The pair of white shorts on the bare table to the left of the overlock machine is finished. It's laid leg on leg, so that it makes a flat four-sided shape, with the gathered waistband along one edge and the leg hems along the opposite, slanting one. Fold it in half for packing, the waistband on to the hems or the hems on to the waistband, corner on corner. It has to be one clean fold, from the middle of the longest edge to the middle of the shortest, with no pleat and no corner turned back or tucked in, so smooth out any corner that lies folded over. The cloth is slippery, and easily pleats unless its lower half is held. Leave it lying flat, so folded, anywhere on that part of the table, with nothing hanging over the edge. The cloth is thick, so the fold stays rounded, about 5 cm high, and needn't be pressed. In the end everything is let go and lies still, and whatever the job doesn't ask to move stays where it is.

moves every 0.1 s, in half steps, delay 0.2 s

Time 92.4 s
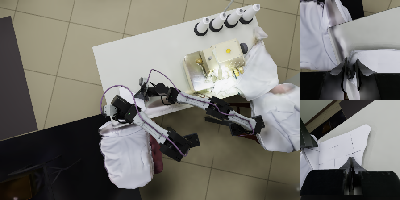C587 R476761268402520497506545589000 L460756238447582481495519598017

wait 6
L504500498500506498490
L510500499500512498490
L510496501500516494490
L510498501499520490490
L512500499497518486490
L514498499495516484490
L514488503495514484490
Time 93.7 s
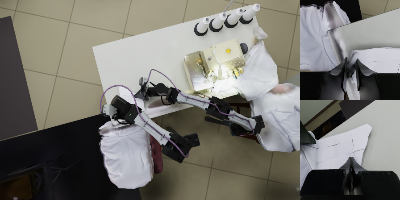C587 R476761268402519497506545589000 L459753239444582484497517598017

L518488503493512484490
L522492501493510484490
L524498500489508483490
L528504498489508483490
L528512496489508483490
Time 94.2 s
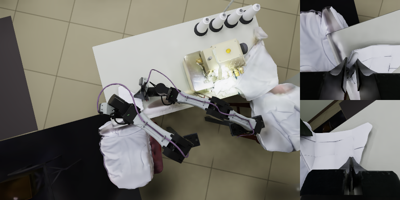C587 R476761268402519497506545589000 L457747242444582489500514599017

L532518498487508483490
L534520500485508481490
L534518502483508481490
L534524498481506481490
L537536488479506479490
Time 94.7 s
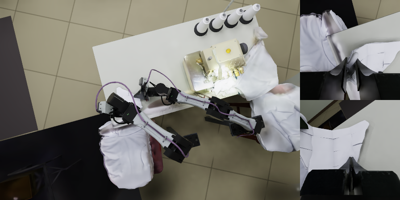C587 R476761268402519497506545589000 L456742244442581490500512599017

L539548479476506474490
R496484502 L547558479476510470490
R494484502502500506500 L549560479474512470490
R494484502502500506500 L553566479474514468490
R494484502502500506500 L555566482476516466490
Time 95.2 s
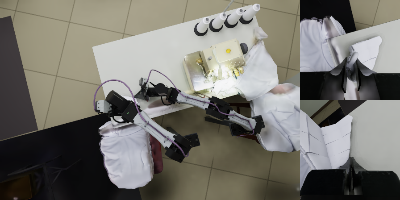C587 R477763268403522497507546589000 L453738246438578490496510599016

R496486502 L553564479478514467490
R496486502 L553552481480514469490
R496486502 L551540481484512473490
R496486502 L549530485487508477490
R496486502 L543524487491506479490
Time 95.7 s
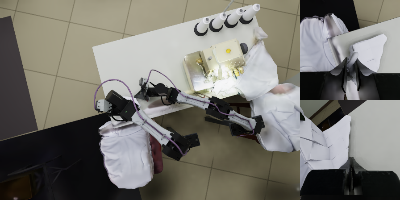C587 R477763268403522497507546589000 L453742245441580487498515599016

R496486502 L535520490495504484490
R496486502 L527516490495502486490
R496486502 L522512493497500490490
R496486500 L518510495499500492490
R496486500 L514508499501500492490
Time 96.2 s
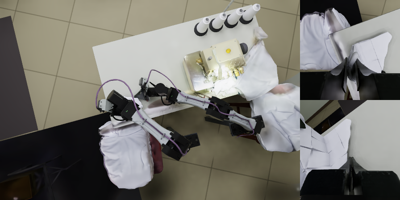C587 R477763268403522497507546589000 L457744243445582484502520598016

R496486500 L512508501
R496486502 L510506503
R496486502 L508506503
R496488502 L506506504
R496488502 L506504504
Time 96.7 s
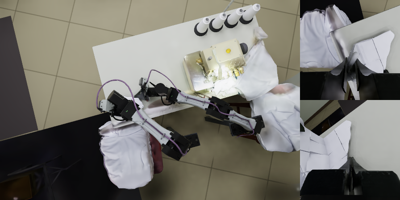C587 R477763268403522497507546589000 L458745242447583483503522598016

R496488502 L504504506
R496488502 L504504506
R496488502 L504504506
R496488502 L502504506
R496488502 L502504506
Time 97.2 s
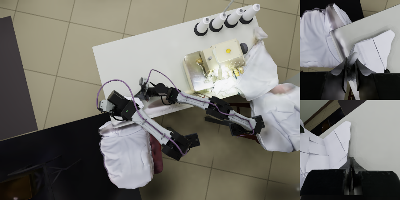C587 R477763268403522497507546589000 L459745242448584483503522597015

R496488500 L502502506
R496488500 L500502506
R496488502 L500502506
R496488502 L499502508
R496488502 L499502508
R496488500 L497502508
R496490500 L497502508
R498490500 L497502508
R498490500 L495502512505500492490
R498490500 L493502516505500484490
R496490500 L488504525499500482490
R496490496 L484506531493498482490
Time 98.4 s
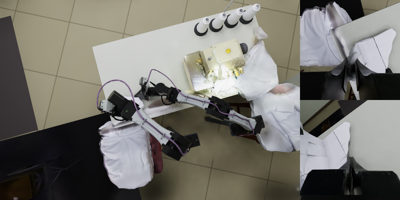C587 R477763269402522497507546589000 L459745241449584482503523597015

R496490496 L484510529487496483490
R496490496 L488510527481496487490
R496492496 L493508516484496493490
R496492496 L492504505482496497490
R498494498 L478492501484494503490
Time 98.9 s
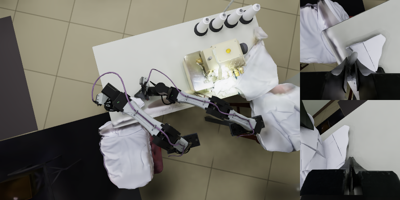C587 R477763269402521497507546589000 L458748249461590479509526596015

R498494502 L461482508485492511490
R500494504 L457478507489494515490
R500496504 L458478503489494517490
L456480501487494519490
L454482505487494519490
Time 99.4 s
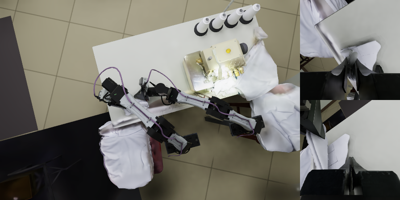C587 R476762268402520497507545589000 L461752252471592472513532594015

L454482505487494519490
L456478499491494521490
L458474495492494524490
L458472493494494524490
L458472493496494524490
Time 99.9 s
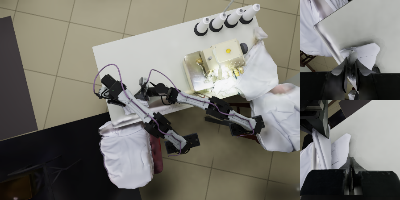C587 R476762268402520497506545589000 L460753253473591467515537592015

L456474493496494524490
L458476495497496522490
L464480494497496520490
L472490494497498514490
L482498495497498508490
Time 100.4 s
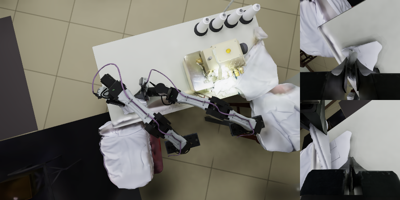C587 R476762268402520497506545589000 L458751253469589466511539591015

L486500501500500506490
L490500503
L492502505
L496504504
L498504504
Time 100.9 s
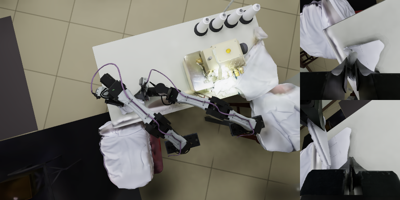C587 R476762268402520497506545589000 L456750253465587464509541591014

hold
hold
hold
hold
hold
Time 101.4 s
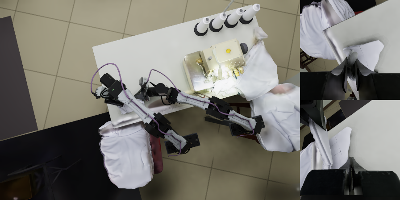C587 R476762268402520497506545589000 L455750253465587464509541591014

R498488506 L500506504
R495478514 L497512508498500496490
R515466517 L497518510496500494490
R539464517 L499522510495500492490
R569464515 L510518501495500492490
R575434513 L516512495495498492490
R567418510505498508500 L516510493495498492490
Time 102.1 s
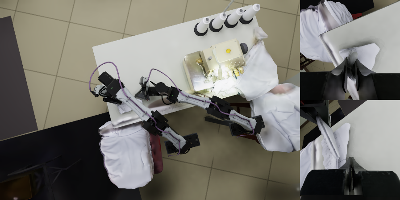C587 R479763269403524497508547588000 L452753256464587465508540591014

R544418505507496514500 L516510493495498492490
R534422498509494515500 L516512493495498492490
R530430496509494515500 L516512493497498492490
R532438496509496513500 L516512493497498492490
R528438500509496513500 L516512493497498492490
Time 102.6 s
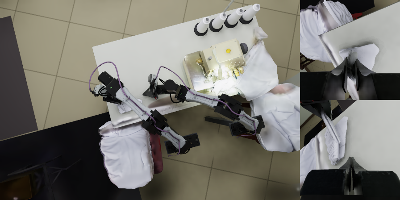C587 R490759271404526497511549587000 L452754256465587464509541591014

R524436502509496515500 L516514495497498492490
R520436503511496515500 L516514495497498492490
R520436501509496513500 L516514495497498492490
R520438501509496513500 L516514495496498494490
R520440499509496513500 L516514495496498494490
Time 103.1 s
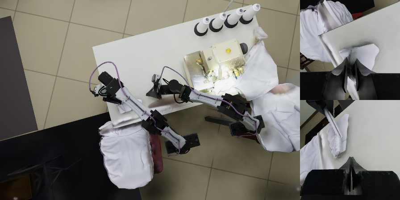C587 R495758271403526497510549587000 L452754256465587464509541591014

R516442501509496513500 L514512493496500494490
R510446501509496513500 L514512493496500494490
R506448500509496513500 L514512495496500494490
R506450500509498511500 L512510495496500494490
R506452500509498511500 L512510495496500494490
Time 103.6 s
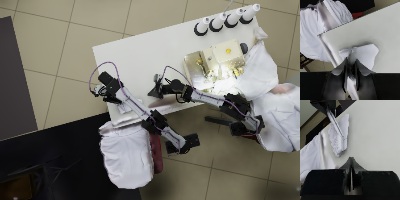C587 R497756271403525497510549587000 L452754256465587464508541591014

R506452500509498511500 L512510495496500494490
R504454502509498511500 L512510495496502494490
R502466502507498509500 L512510497496502494490
R502486500 L510508497496502494490
R502506498 L510508497496502494490
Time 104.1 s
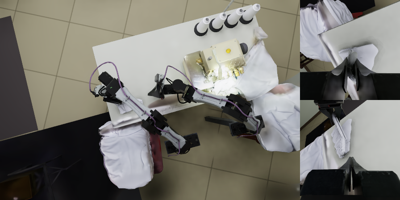C587 R498750271402521497507546588000 L452755256465586464507541591014

R502514498 L510508497496502494490
R500512498 L510508497498502494490
R500510498 L510508497498502494490
R500510498 L510508497498502494490
R500510498 L510508497498502494490
R500510498 L510508499498502494490
R500510498 L510508497498502494490
R500510498 L510508499498502494490
R500510498 L510508499498502494490
R500510498 L510508499
R500510500 L510508499498502494490
R500510500 L510508497
R500510500 L510508499
R500508500 L510508499498502494490
R500508500 L510508499
R500508500 L510506497498502494514
R500508500 L512502497498502494509
R502508500 L512502497498502494523
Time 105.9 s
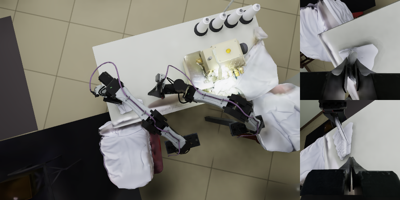C587 R498748271402520496506545589000 L453755255466586463508542591015

R500508500 L506492502500502498514
R500508500 L499484508504502502525
R500506500 L495480510508502507517
R500506502 L493480514510502507526
R500504502 L489478517511502509517
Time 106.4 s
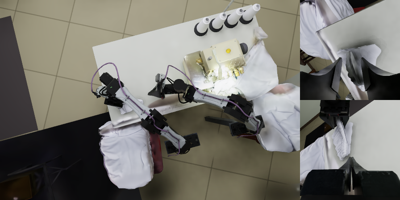C587 R498749271402520496506545589000 L455757254470587461509544590049

R500504500 L478470527517502513520
R500504500 L474470534521502515512
R500504500 L469470542525502518511
R500504500 L465472548529502518506
L464472554533502520500
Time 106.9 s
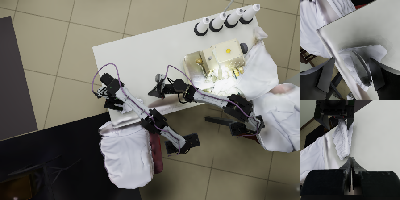C587 R498749271402520496506545589000 L456758253471587459510545589080

L462472560535502520500
L462462564539502523500
L462448566541502523500
L470420562544502527500
L478392555548502529500
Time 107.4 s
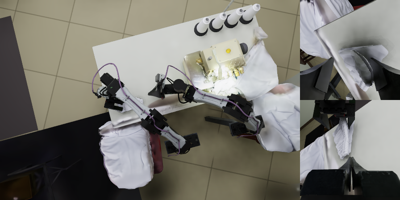C587 R498750271402521496506545589000 L456758254471588462510543590083

L481392547542500529500
L489374539540502531500
L498372534536502528500
L508376529534502526500
L498388530530502526500
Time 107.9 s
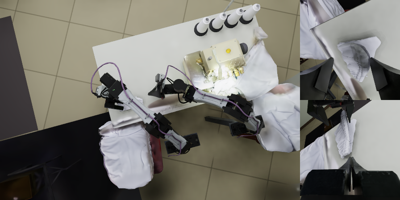C587 R498750271402521496506545589000 L458751258468591475507529595084

L500400526529502524500
L501410522527502522500
L505416520525502522500
L501414522525502522500
L496416524525502524500
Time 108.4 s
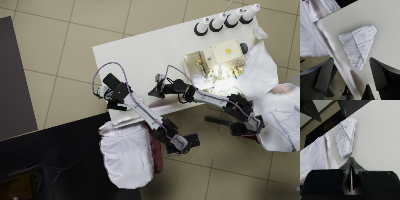C587 R498750271402521496506545589000 L462742259465592481506523597084

L495420522525502522500
L495422520525502522500
L495422520525502522500
L495422522525502522500
L490424523523502522500
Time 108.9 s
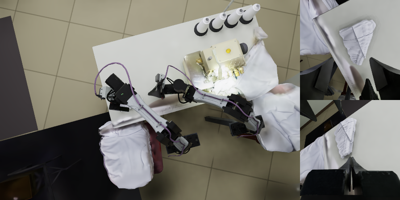C587 R498750271402521496506545589000 L465738258464592483505520598084

L486430523523504522500
L484434523521504521500
L483436521521504521500
L480434523521504521500
L480434523521504521500
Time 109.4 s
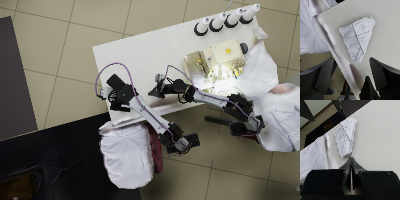C587 R498750271402521496506545589000 L467736258464592485505518598084

L481440521519502521500
L485452517515502517500
L487474513507502510500
L491492507
L494500504
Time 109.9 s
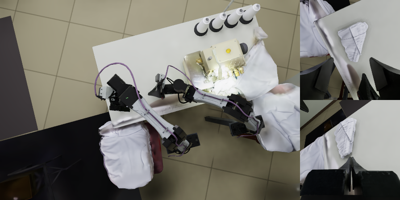C587 R498750271402521496506545589000 L465729260456590493504510599084

L494500502
L496500502
L496504500
L498508498
L500510498
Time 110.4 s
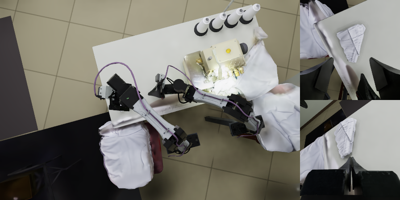C587 R498750271402521496506545589000 L465727261454589494505509600084

L500510498
L500510498
L500508498
L500508498
L500506498
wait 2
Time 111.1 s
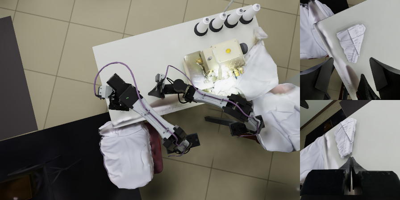C587 R498750271402521496506545589000 L464728262455589494505509599084

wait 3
R504480502500500500530
R510460501500500500530
R514444501500500500540
R516430499500500500532
R516416501500500502524
